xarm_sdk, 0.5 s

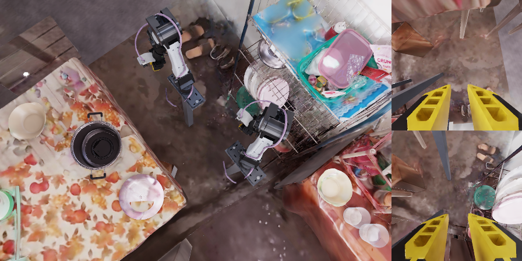R 142 -70 252, -7 50 -86, 97 24 7, 33. L -44 467 260, -42 8 -91, 17 99 1, 27. Camera -256 -181 1683, 12 16 -98, 79 -61 0
right.set_servo_cartesian([141.6, -70.2, 252.2, 175.6, -30.0, 106.4])
right.set_gripper_position(301)
left.set_servo_cartesian([-43.7, 467.3, 259.9, 179.7, -25.1, 170.4])
left.set_gripper_position(246)

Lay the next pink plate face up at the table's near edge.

right.set_servo_cartesian([168.3, -171.2, 238.4, 193.9, -24.0, 47.4])
right.set_gripper_position(307)
left.set_servo_cartesian([105.5, 350.4, 185.5, 185.1, -15.2, 123.7])
left.set_gripper_position(204)
